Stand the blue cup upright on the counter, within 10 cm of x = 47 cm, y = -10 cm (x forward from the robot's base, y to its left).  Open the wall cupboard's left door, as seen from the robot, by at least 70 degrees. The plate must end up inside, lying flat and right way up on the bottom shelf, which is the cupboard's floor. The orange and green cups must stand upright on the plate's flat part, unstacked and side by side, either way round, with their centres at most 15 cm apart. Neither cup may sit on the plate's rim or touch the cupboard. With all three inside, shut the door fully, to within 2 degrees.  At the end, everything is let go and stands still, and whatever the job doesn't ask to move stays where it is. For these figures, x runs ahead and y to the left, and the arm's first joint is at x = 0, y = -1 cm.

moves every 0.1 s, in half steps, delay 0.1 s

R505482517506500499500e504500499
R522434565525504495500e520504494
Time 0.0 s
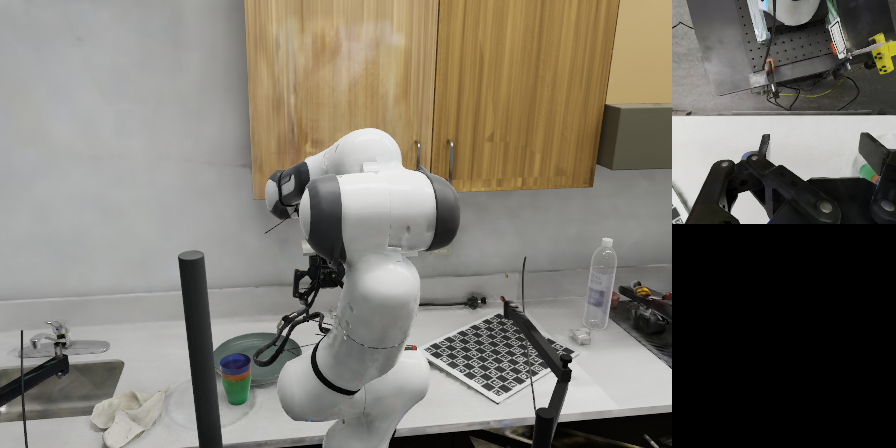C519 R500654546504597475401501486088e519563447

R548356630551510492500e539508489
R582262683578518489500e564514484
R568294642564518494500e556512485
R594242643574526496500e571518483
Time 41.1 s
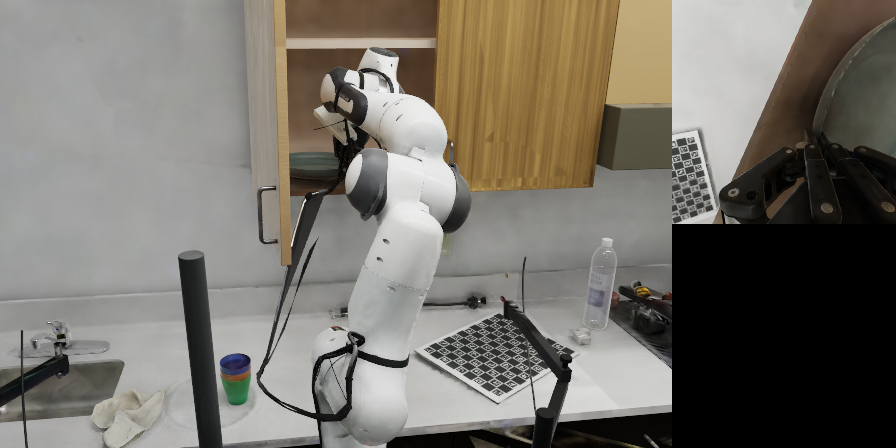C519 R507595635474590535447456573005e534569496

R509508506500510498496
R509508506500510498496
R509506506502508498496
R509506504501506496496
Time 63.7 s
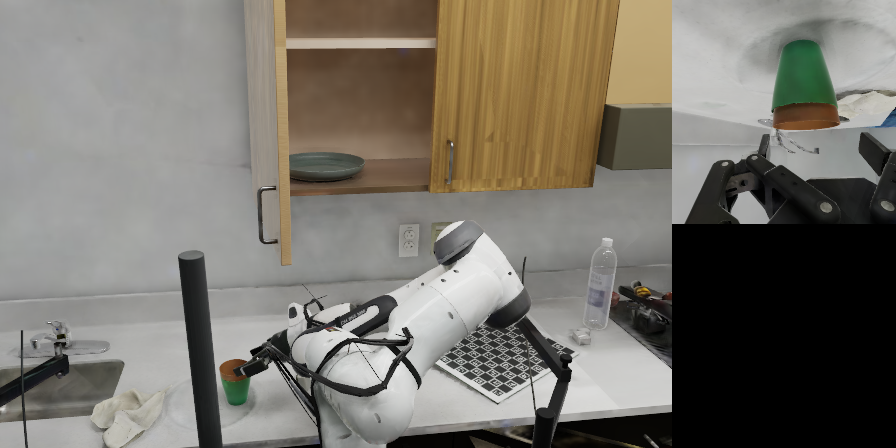C519 R444701577418551527468500405088e572614514

R483490523506502511500
R485488524506502511500e503534515
R486488522506502509500
R486488522504502511500
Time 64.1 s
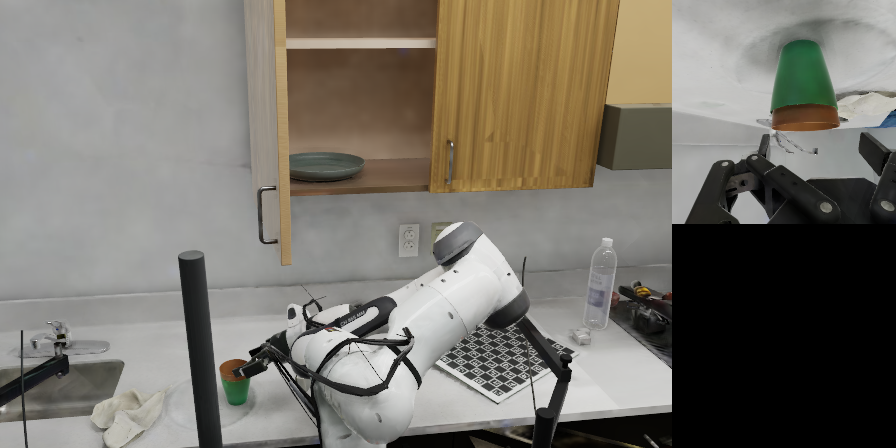C519 R444701578418550527469501405088e572615515

R484488521502504511500e501528515
R485490515500504508500
R490492508501502506500
R497498504
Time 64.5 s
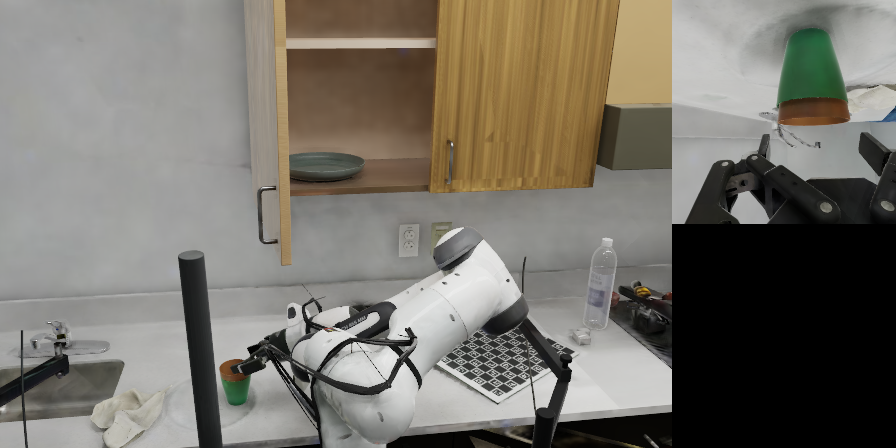C519 R442700580416547529468501405088e572618516

R502500500
R504500499
R505500497
R505500497
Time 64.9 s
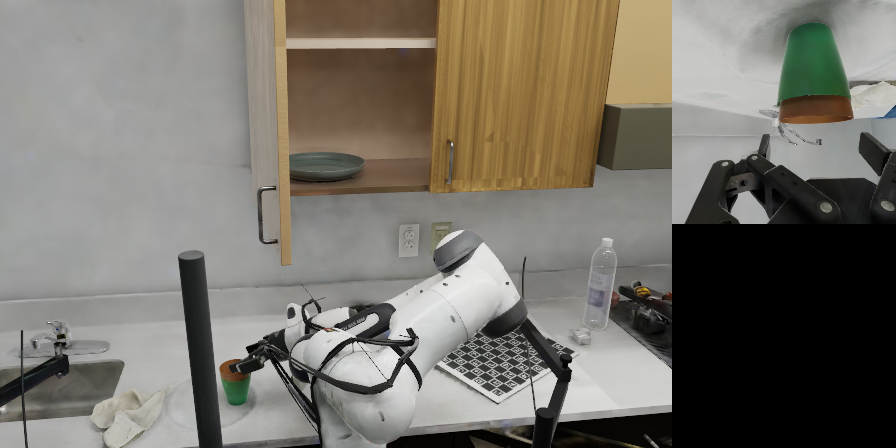C519 R441700581416545529468500405088e572620517

R505500497
R505500497
R505500497
R505500497
R505498495
R503498495
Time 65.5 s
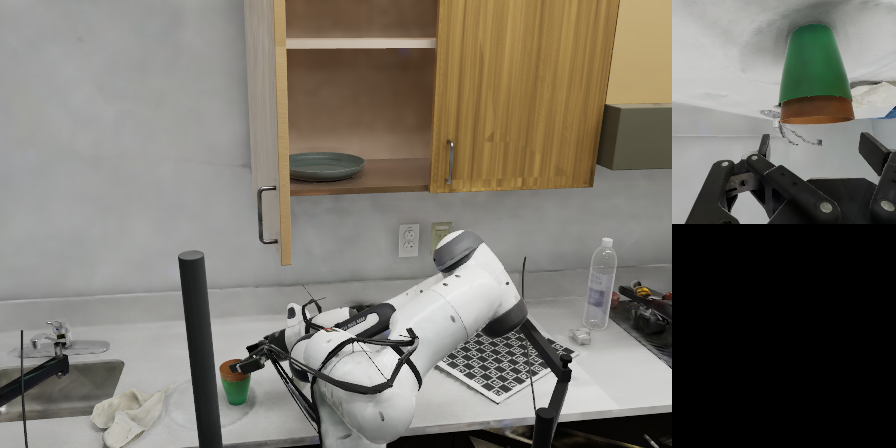C519 R441700581416545529468501405088e573620517

R501498494
R501498496
hold
hold
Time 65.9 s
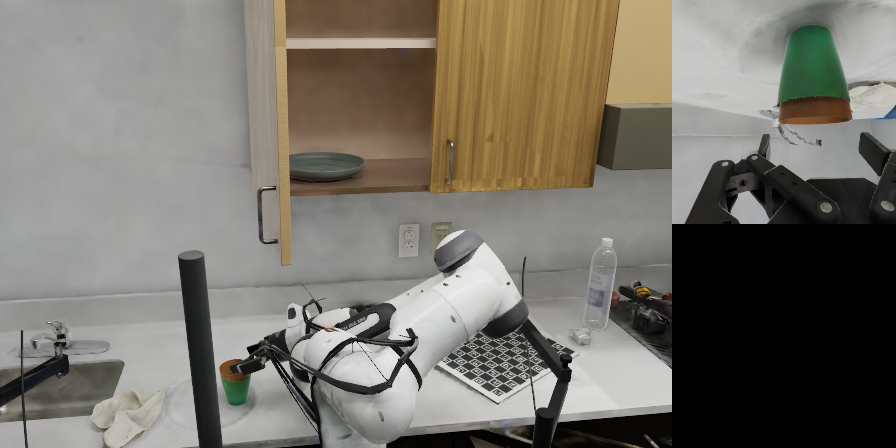C519 R442700580416546529468501405088e573619516

hold
hold
hold
hold
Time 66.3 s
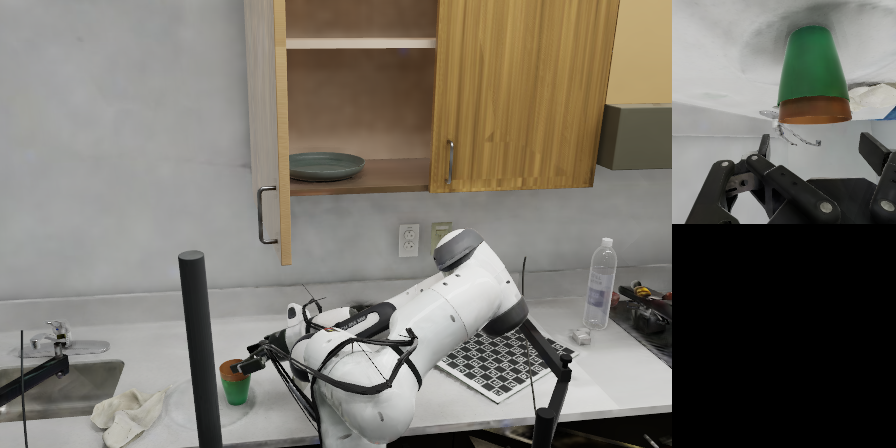C519 R442700580416546529468501405088e573619516

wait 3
R498504498
R497504495
R497520495
R498536498
R494544501
R487544504
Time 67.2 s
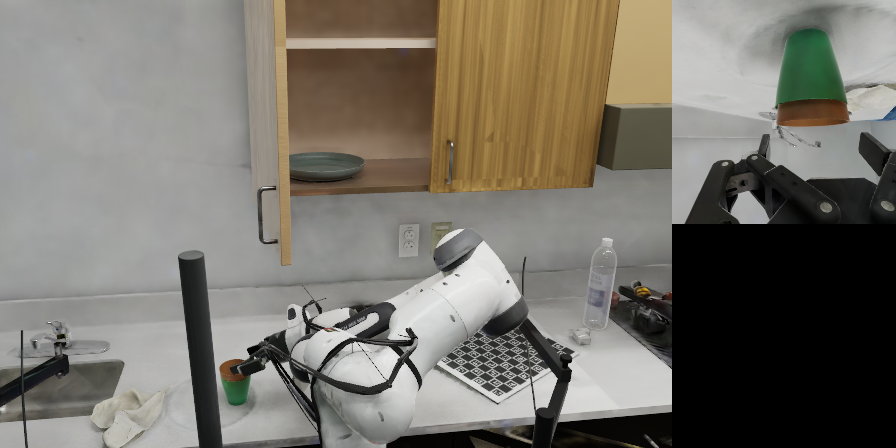C519 R442701579416547528468500405088e572619517

R469532514
R451522523
R457516524
R469514520
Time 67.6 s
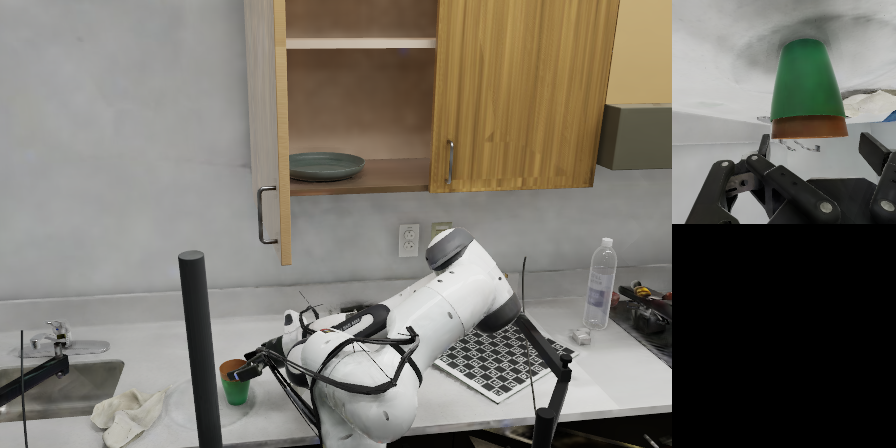C519 R439705579416547528468499405088e569619520

R489514516
R501514515
R506514511
R504512511
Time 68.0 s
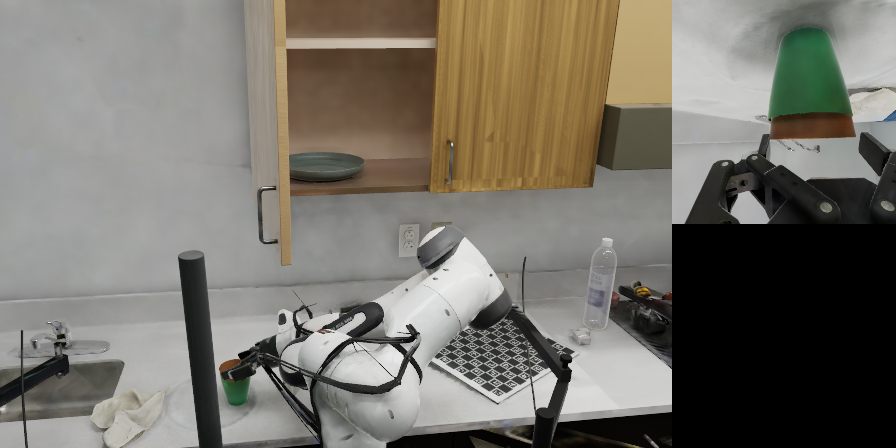C519 R436705580416546528469500405088e566619524

R502510509502502500460
R497506504502500500460
R496502501502500500460
R496500499502498500460
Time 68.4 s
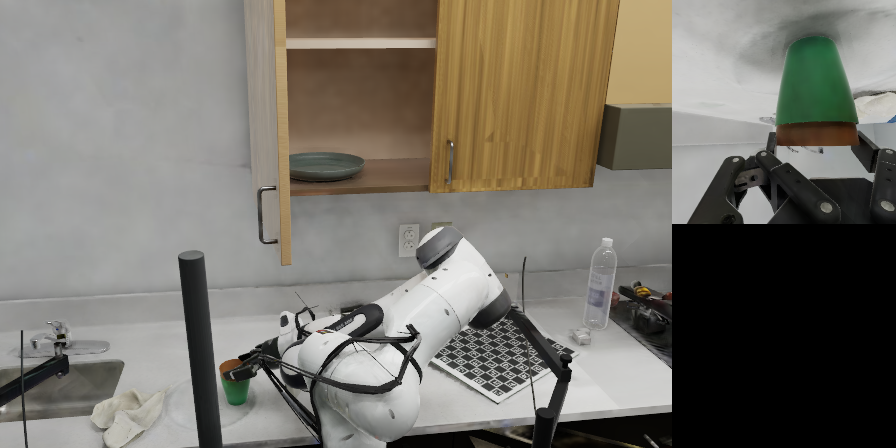C519 R437706581416546529467500406077e566620524

R504480491502498500460
R509458484500500500460
R511430484
R512408482
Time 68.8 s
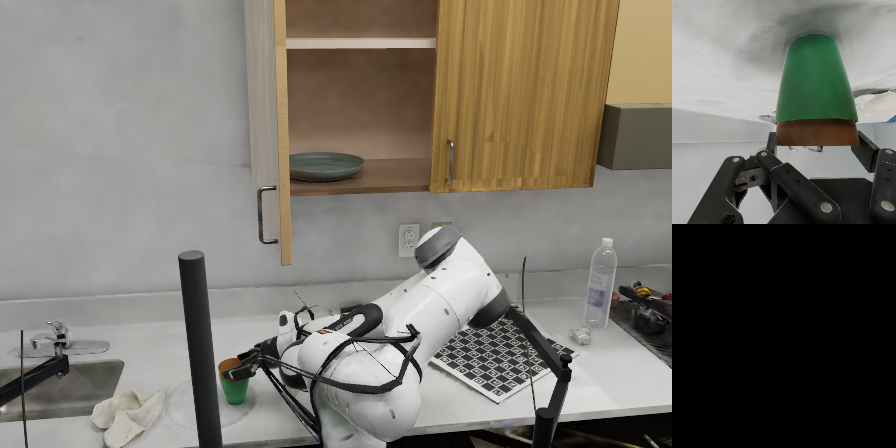C519 R437705582416546530468502405077e566619524

R512392482
R510390480495498495490
R510424480493498495490
R511458478491500494490
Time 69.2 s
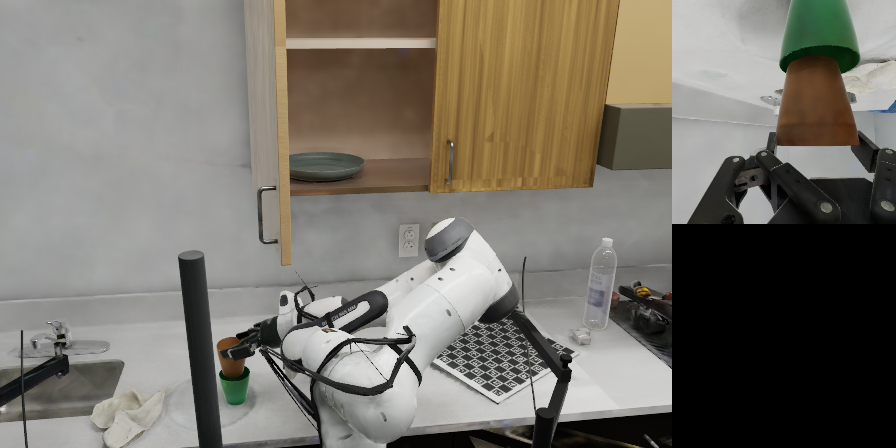C519 R436689582415543531467504406077e569613518

R511488478491500494490
R506498479491500496490
R504498480493500496490
R505498483493500496490
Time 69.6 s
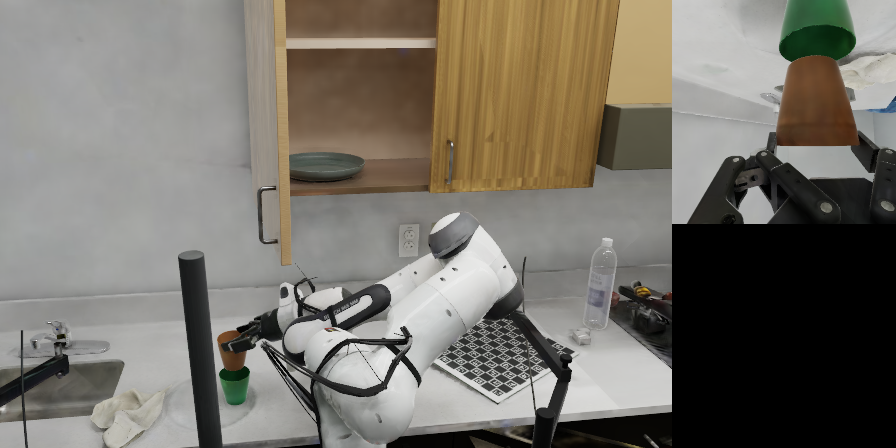C519 R437686582416544531467503405077e570610515

R505496485495500497490
R506496491
R505498495
hold
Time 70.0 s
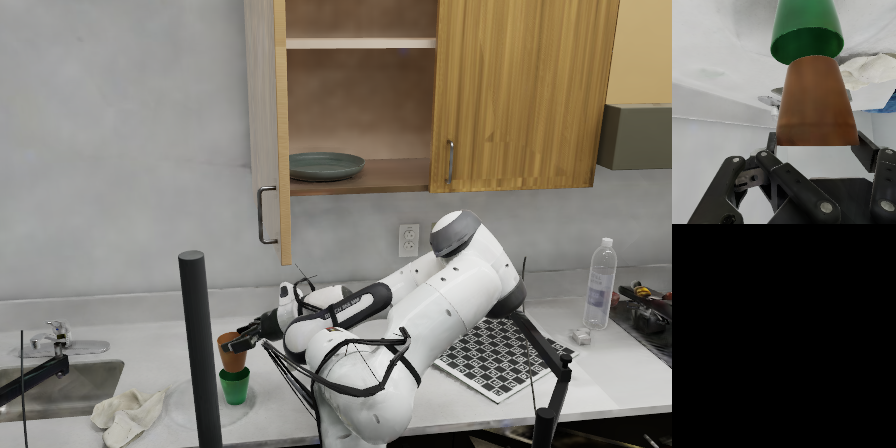C519 R438686580416546529467501405077e570608513

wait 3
R498500502
R498500502
R498500502
R498500502
R498500502
R498500502
R519460516500504500490
R543420531500510500490
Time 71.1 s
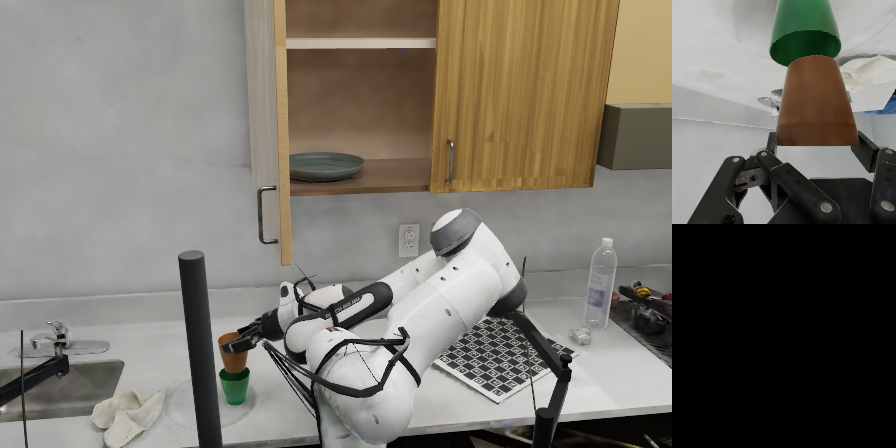C519 R438686579416546529467501405077e571607511

R567386544500514500490
R584372547500518500490
R590370542500518502490
R583368533497516504490
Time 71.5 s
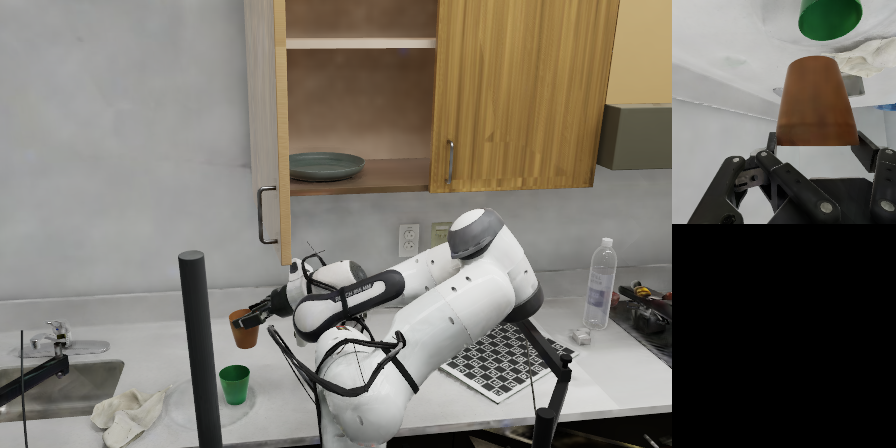C519 R447671587420548535461503408077e576605500

R578366528496516507490
R574362527496514507490
R572358526496514507490
R574356529496514507490
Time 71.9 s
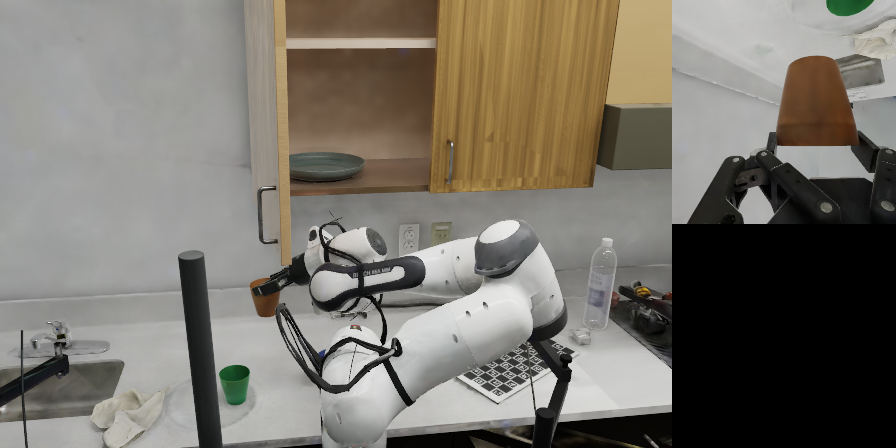C519 R459652592424548543453504412077e582605484

R572354526498514508490
R573354525498512508490
R569354522496512507490e515526456
R568352519496512507490
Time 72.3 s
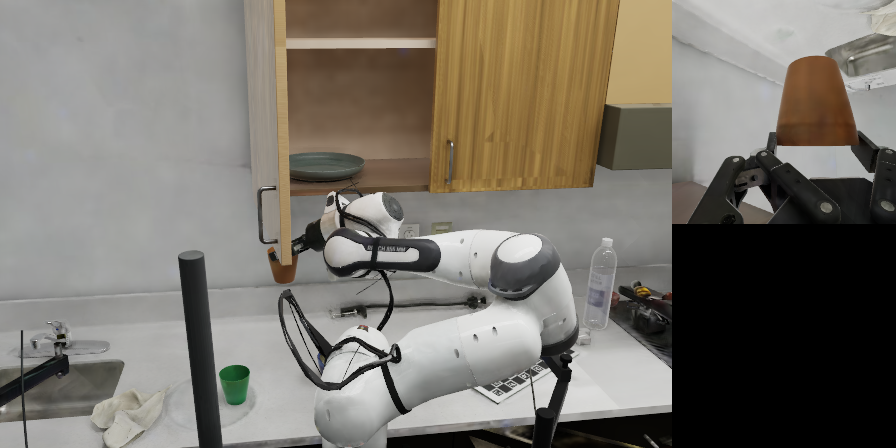C519 R470631597427548549446504416077e584606473

R560348516496510507490
R554348515497508505490
R542344514497506505490
R533342517497506504490
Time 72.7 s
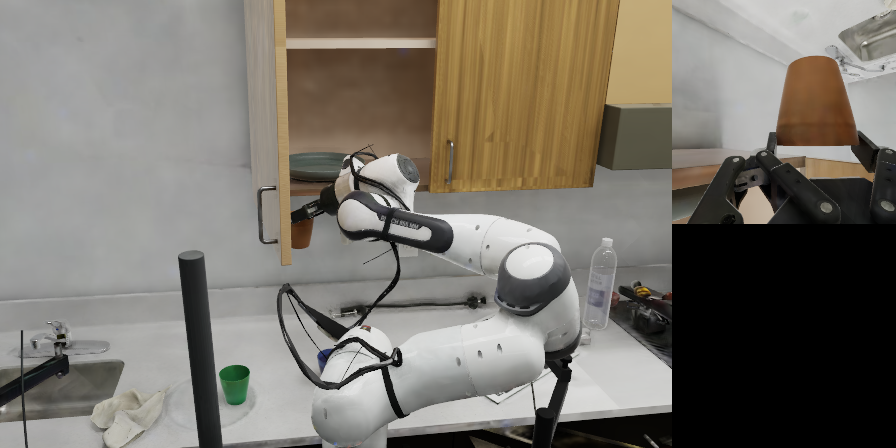C519 R480610600430547554440503420077e585606469

R518342522497504504490
R506342530495502503490
R490348549
R481350568496500501490
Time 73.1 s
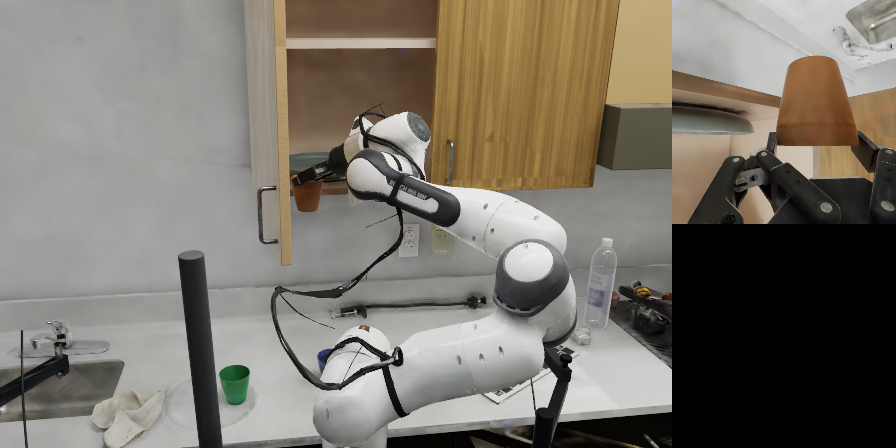C519 R485587602431545557437503422077e583603471

R473366597
R469382618
R471416625
R479446626
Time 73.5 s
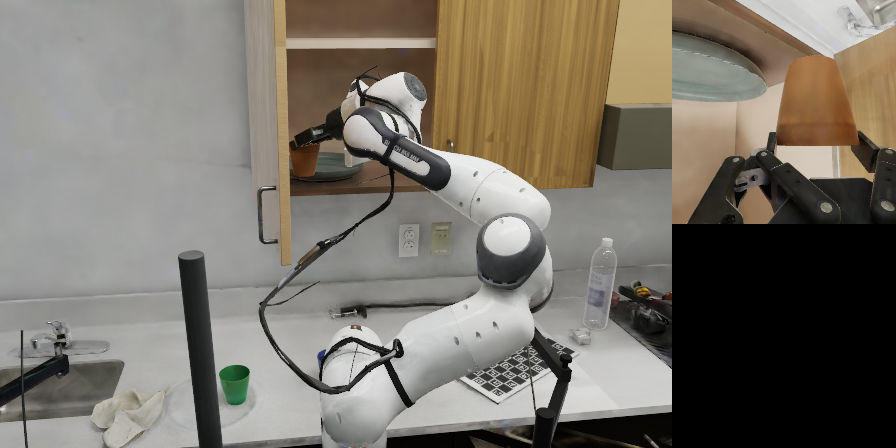C519 R482569613431544557437501422077e577596483

R486466622
R494478593
R497488589
R499496589
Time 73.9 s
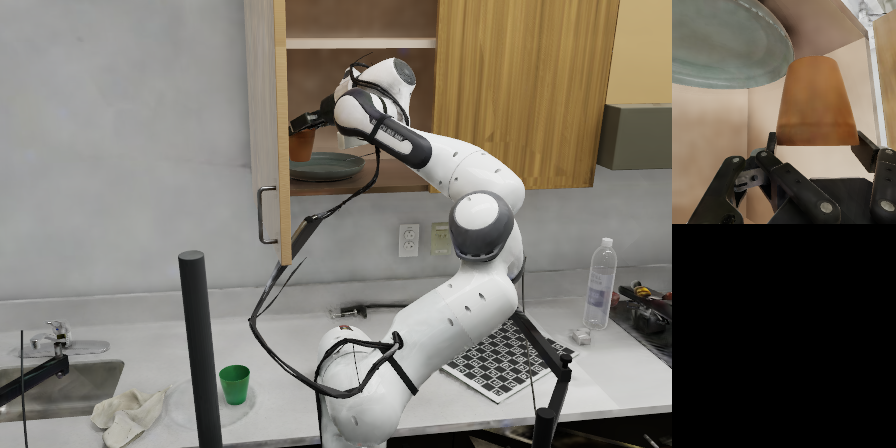C519 R479565628431545557436500423077e568591496

R497502599501494496490
R496500581501494496490
R494504582500494498490
R494508584502494498490
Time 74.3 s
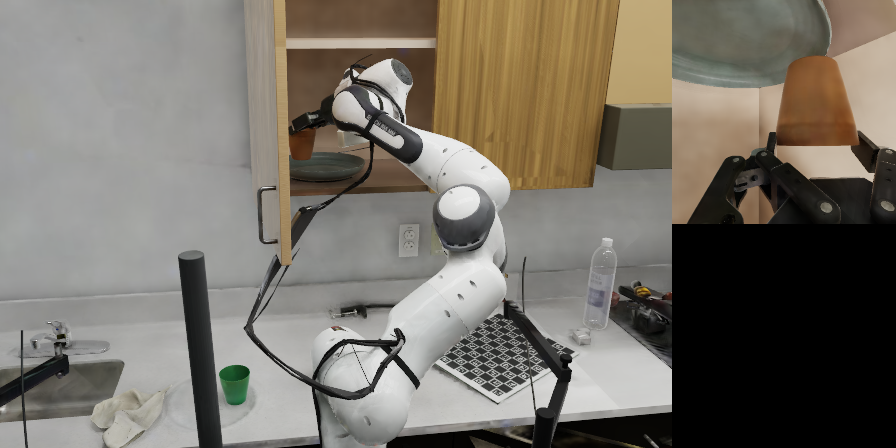C519 R479566640431546556436500423077e563591505

R496514593503496496490
R495510575503496496490
R495520568503494496490
R497524558502494498490
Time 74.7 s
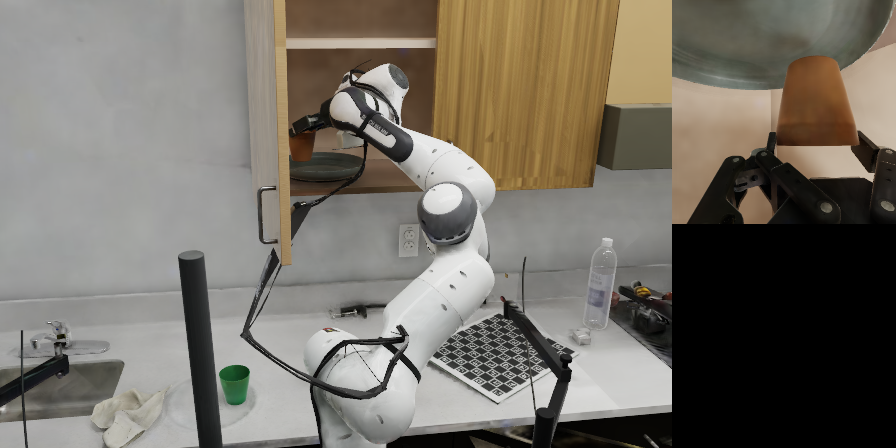C519 R479570652431546556436500423077e558593514

R499530555502494498490
R499530549502494498490
R496526542502494500490
R494518531504494501490
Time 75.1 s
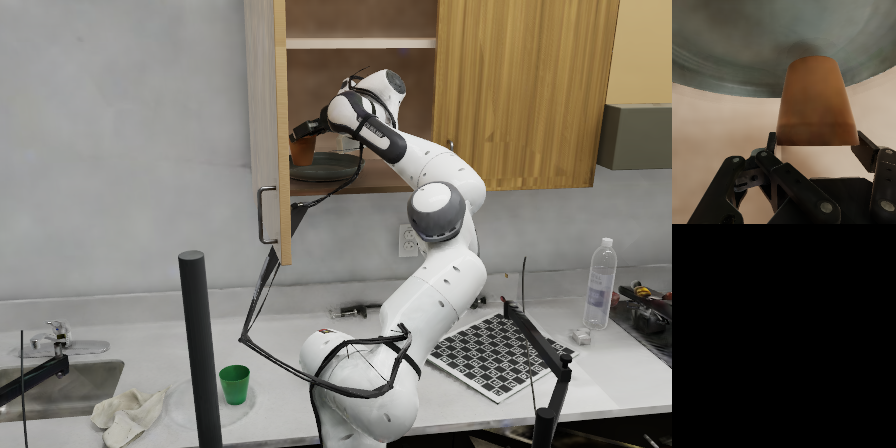C519 R479575659432547556436500423077e554594518

R494516519504494501490
R496514511504494501490
R497514505504494501490
R497518504504494501490
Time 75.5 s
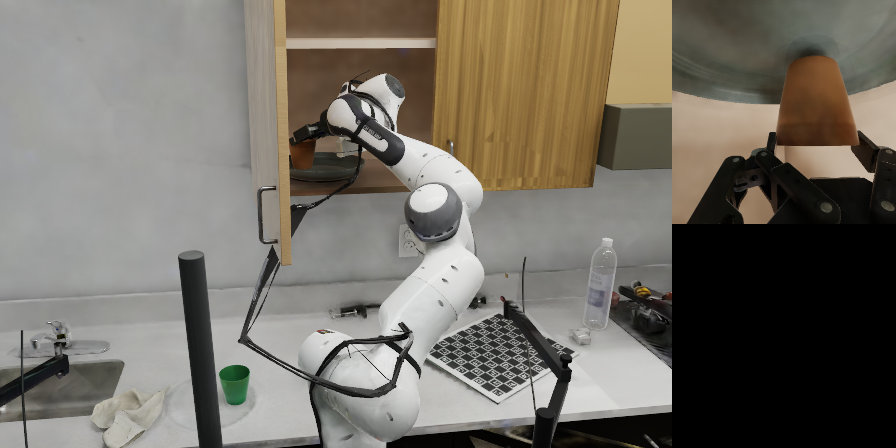C519 R479577661432548556436500423077e554596520

R496522501504494501490
R496526499504494501490
R496522499506494501490
R496516499506496501490
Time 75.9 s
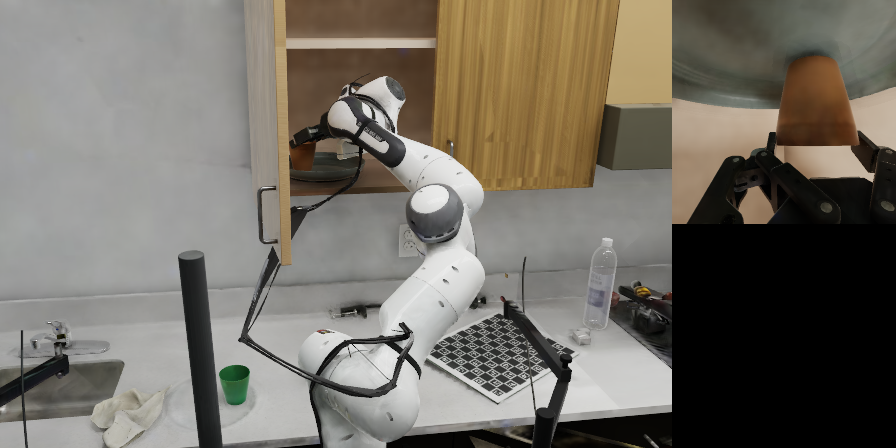C519 R479579661432548555437499423077e554596520

R496510499506496501490
R496506499506496501490
R496504501506496501490
R496504501506496501490
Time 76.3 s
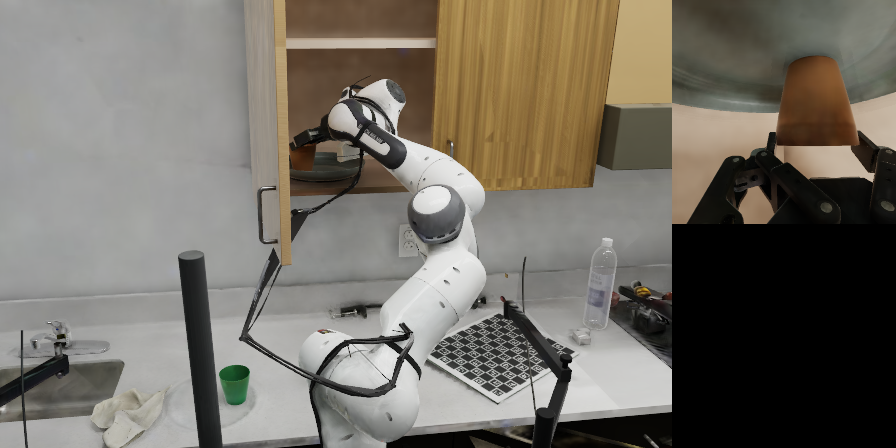C519 R479580661432548555437499422077e555597520

R496504499504496501490
R498504500
hold
hold
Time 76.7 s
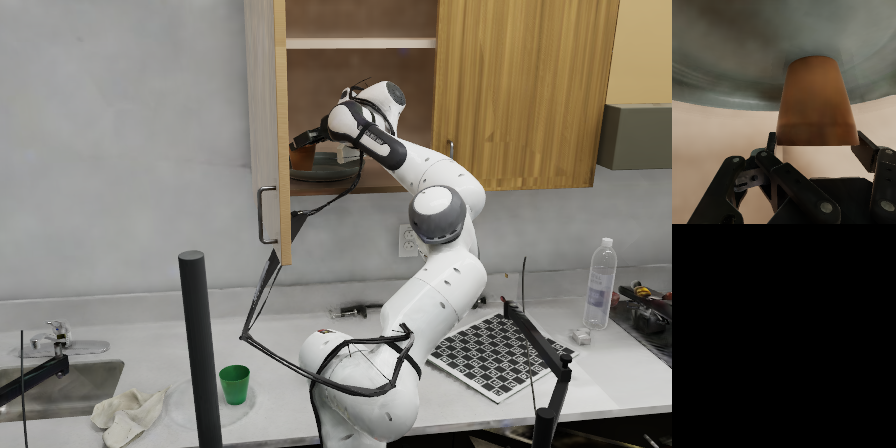C519 R479581661431546555438501422077e555597520

hold
R498504500
R498504500
R500504500
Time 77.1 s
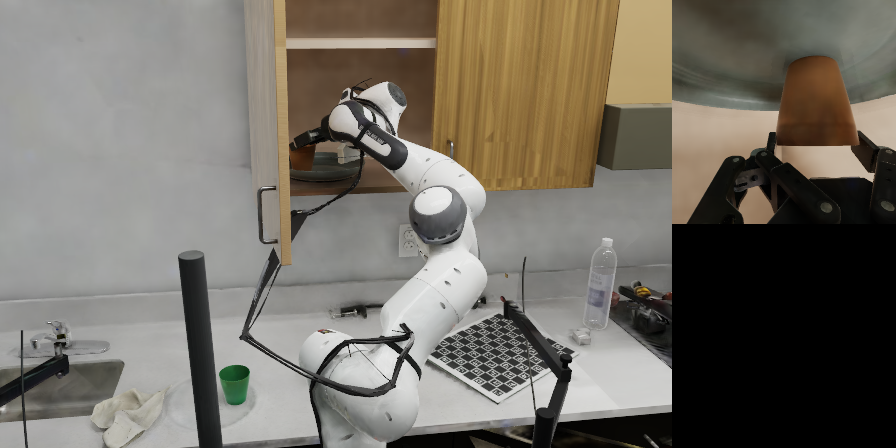C519 R479581661430546555438501421077e556597520

R500504500
R500504500500500498514
R500502500500500498512
R500502500500500498512
R500498500500500500506
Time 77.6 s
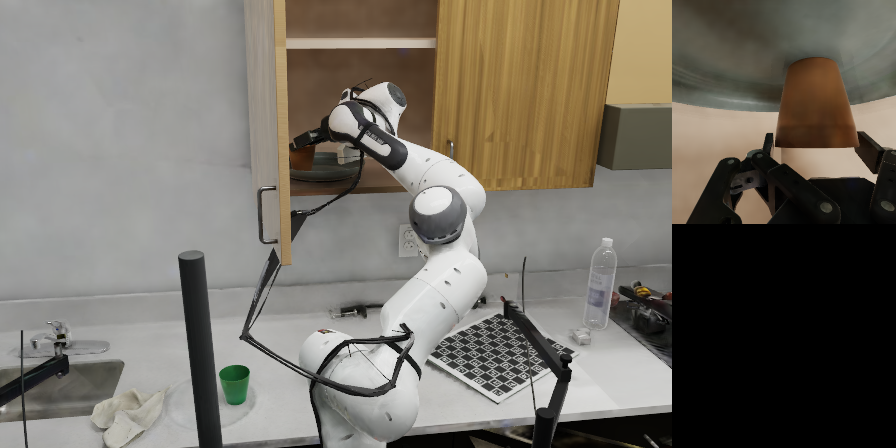C519 R478581661430546555439501421085e556597519

R505462473
R508432447
R510438416
R512458398
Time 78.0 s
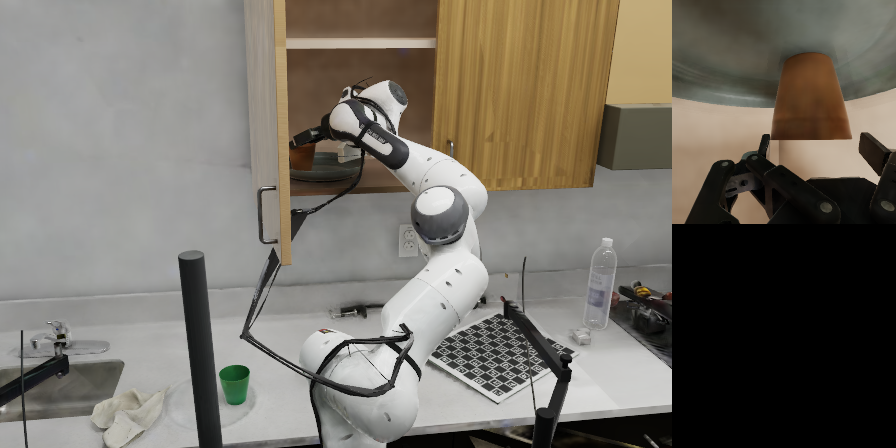C519 R479578658429545555439501421088e557596517

R512488388496502497500
R507502412495504497500
R505510413496504499500
R501512413
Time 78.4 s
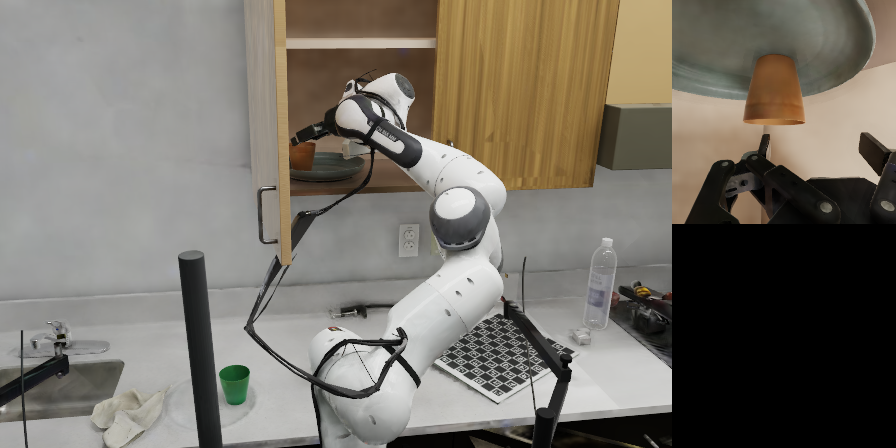C519 R481575645430546554440503420088e564594507

R501514402
R502508419
R503510415
R501512411499502506500
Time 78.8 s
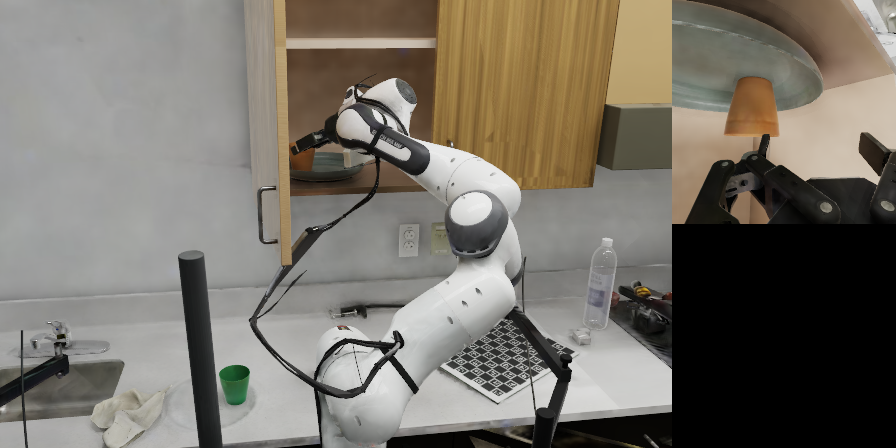C519 R482578634431548555439503421088e569593497

R501516400498500508500
R502508419501500506500
R502514419501500506500
R500522418501500506500
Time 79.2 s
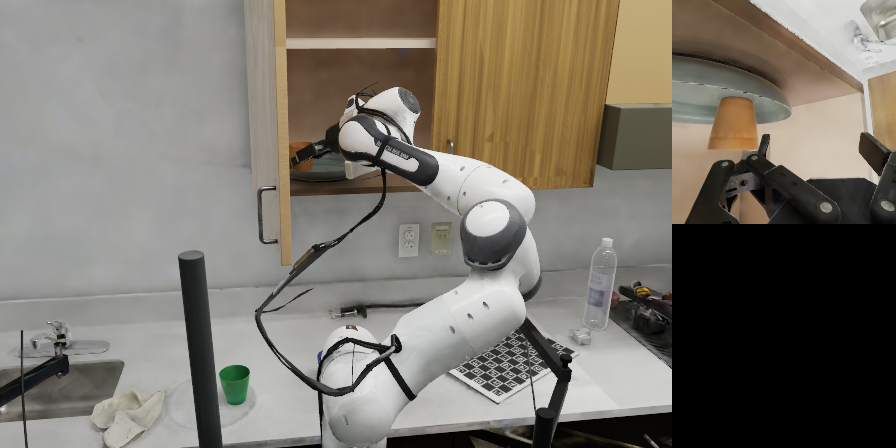C519 R483583623431549554439502421088e574594487

R499530412501500506500
R500520427503502507500
R499530433503502505500
R496540438
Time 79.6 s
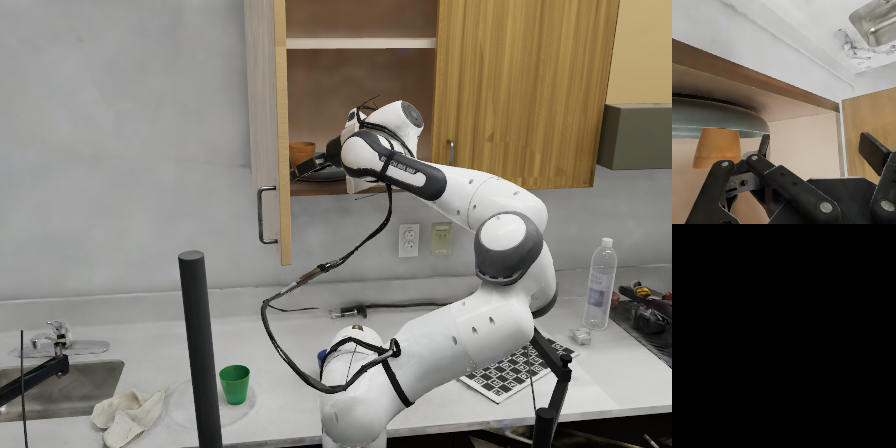C519 R483590613431549553440501420088e578597479

R492552437504500503500
R492536449
R490542457503500505500
R486550467503498505500
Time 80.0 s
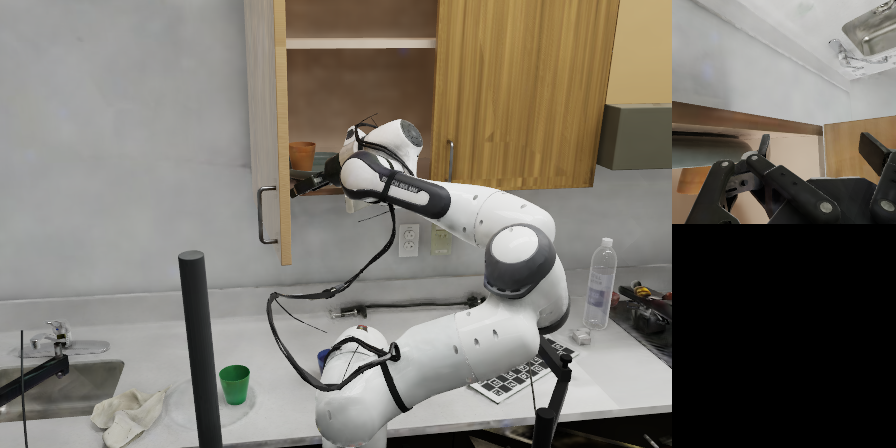C519 R481599606431550552441502419088e581600473

R483566470
R486550479
R482550480503498505500
R477552481504496503500
